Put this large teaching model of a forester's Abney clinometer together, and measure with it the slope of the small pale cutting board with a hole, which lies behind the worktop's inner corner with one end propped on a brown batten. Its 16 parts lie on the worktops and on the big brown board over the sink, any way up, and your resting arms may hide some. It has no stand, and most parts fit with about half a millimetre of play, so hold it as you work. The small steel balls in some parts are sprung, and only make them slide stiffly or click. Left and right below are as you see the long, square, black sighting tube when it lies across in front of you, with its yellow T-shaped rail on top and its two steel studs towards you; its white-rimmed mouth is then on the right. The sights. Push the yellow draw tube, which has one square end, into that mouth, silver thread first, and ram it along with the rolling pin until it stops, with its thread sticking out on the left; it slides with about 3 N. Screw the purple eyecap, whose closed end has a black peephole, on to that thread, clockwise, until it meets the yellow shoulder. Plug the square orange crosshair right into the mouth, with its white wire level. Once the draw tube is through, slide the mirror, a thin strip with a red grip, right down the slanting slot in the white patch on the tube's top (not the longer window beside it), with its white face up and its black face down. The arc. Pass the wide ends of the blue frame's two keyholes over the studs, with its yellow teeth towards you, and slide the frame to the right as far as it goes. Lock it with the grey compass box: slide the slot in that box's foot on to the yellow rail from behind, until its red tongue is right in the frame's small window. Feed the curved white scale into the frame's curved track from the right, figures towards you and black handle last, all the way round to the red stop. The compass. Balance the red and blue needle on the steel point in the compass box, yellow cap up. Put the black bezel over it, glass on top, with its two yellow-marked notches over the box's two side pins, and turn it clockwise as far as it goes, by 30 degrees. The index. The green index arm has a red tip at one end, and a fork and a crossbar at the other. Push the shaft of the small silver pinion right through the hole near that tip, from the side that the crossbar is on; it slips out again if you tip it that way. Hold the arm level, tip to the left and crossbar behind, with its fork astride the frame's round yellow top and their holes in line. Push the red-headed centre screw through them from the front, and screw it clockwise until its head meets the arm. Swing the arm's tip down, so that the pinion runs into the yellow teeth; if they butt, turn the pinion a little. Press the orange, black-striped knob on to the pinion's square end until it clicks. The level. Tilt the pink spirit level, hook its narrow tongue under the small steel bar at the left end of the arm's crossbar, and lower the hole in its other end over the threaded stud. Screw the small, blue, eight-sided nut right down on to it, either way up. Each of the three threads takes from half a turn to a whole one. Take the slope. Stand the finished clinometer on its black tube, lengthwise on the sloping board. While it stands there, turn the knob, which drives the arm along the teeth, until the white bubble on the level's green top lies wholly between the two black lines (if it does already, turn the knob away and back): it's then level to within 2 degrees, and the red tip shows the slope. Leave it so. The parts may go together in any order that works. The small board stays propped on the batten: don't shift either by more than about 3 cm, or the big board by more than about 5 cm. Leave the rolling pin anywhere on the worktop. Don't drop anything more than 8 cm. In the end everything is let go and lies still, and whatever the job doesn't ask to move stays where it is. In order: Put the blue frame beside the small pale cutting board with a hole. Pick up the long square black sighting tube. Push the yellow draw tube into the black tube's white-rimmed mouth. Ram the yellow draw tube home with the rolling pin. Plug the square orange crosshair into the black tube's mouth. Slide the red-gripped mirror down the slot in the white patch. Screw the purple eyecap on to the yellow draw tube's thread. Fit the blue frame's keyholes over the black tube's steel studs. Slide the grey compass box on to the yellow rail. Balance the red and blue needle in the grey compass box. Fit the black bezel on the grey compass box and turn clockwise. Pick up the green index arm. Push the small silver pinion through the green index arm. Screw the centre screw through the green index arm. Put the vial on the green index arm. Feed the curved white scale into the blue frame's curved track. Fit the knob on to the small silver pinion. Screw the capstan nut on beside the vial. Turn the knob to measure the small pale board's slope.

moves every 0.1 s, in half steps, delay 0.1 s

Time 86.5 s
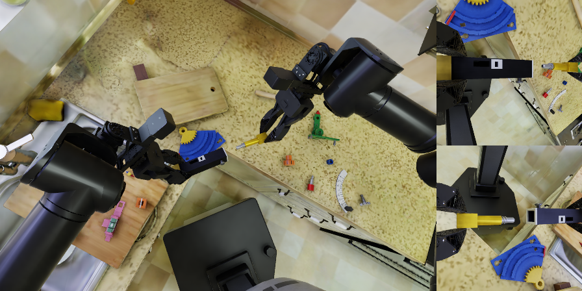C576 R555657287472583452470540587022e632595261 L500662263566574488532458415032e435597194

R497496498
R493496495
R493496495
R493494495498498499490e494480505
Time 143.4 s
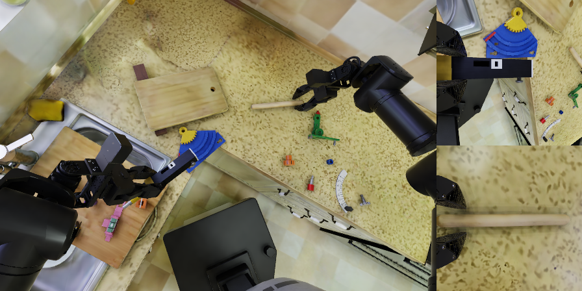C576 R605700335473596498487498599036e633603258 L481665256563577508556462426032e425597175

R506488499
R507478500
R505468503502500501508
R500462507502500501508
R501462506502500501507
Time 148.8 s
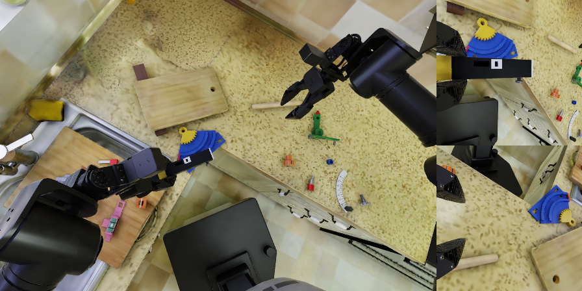C576 R579672314461586466493534594055e634593260 L489661264555581520537498407032e425596174

R482492487494500501500 L505496506508504503490
R482492487494502501500 L504496508505504503490
R479490485493502503500 L505496506507504505490
R477488484492502502500 L507494507509506504490
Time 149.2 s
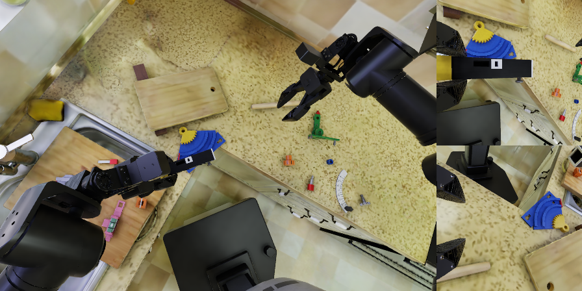C576 R575670311459583462494539592055e632593261 L490660265553582522534503406032e425596174

R476488481492500502500 L510494507509506504490
R475488483492500502500 L504494508509506504490
R475490483491502503500 L505494506509506504490
R475488483491502503500 L505494506508506503490
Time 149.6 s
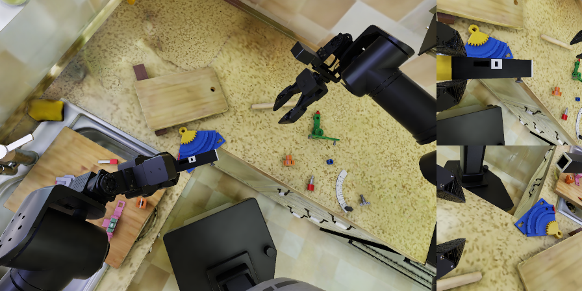C576 R570668308458580458494544590055e631593262 L492659266552582524530509405032e425596173

R485492487494502501500 L505496506508504503490
R483492486494502501500 L504494508508504503490
R480490484493502503500 L505494506508504503490
R477488484492500502500 L505494506509504504490
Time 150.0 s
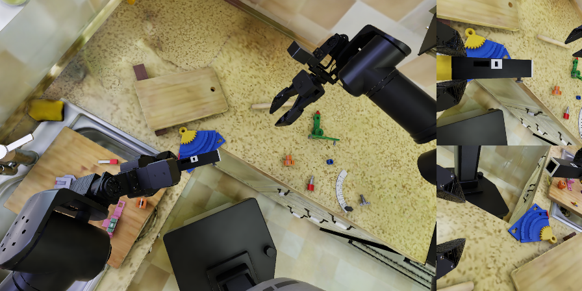C576 R566666305456577454494548587055e630592262 L493658266552581526526514405032e425596173

R478488482492500502500e488488506 L507494507509506504490
R477488484492502502500e491488506 L507494507509506504490
R483492486493502500500 L505494506508504506490
R478490482492502502500 L508492506509506504490
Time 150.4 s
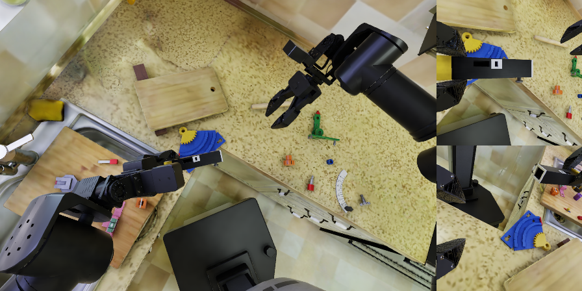C576 R562663301454574450494553584055e628591263 L494657267551581529523520405032e425595173

R484492484494500501500 L505494506508504503490
R483490486494500501500 L504496508508504503490
R480488484492502502500 L504496508507504505490
R476488481492502502500 L505494506509504504490
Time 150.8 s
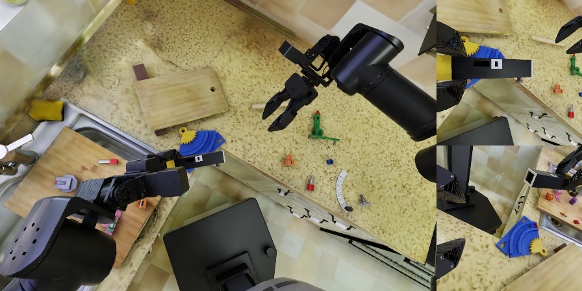C576 R557661298453570447495558581055e626591264 L495657268550581531519525405032e425595173

R478488482492500502500 L508492506509506504490
R478488482492500502500 L508492506509506504490
R477488484492502502500 L507494507509504504490
R477488484492502502500 L507492507509504504490e501510498
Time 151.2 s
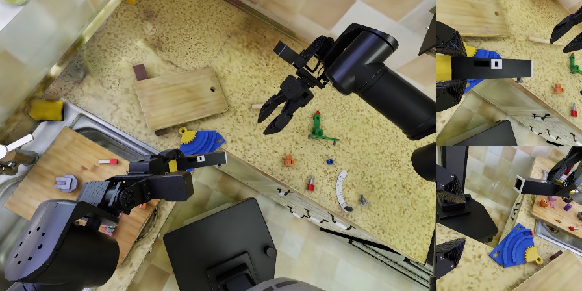C576 R554659295452567444495562578055e625591264 L496656269549580534515530406032e424595173

R481490485493500503500e491488503 L507494505508504503490
R483490486493500503500e492488504 L508492506506504502490
R486492488494502498500 L509492508508504503490
R480490484491502499500 L509490508509506504490
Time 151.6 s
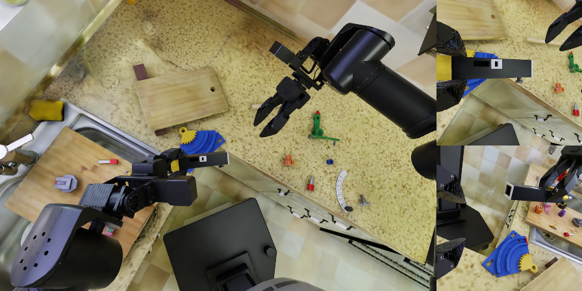C576 R549656292450563441494566575055e623589265 L497655269548580536512534407032e425596172

R478488482492502502500 L510490507509506504490
R478486482492502502500 L510492507509506504490
R480488484492500502500 L510492507509504504490
R478490482492500502500 L510492507509504504490
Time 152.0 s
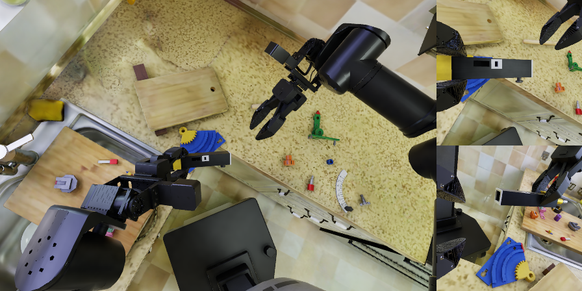C576 R545654288449559438495570571055e621589265 L499654270547579538508540408032e425596172

R483492486494502501500 L507492505509504504490
R485492487494502501500 L505492506509504504490
R483490483492500502500 L508492506508504503490
R481490482490500500500 L507492507508504503490
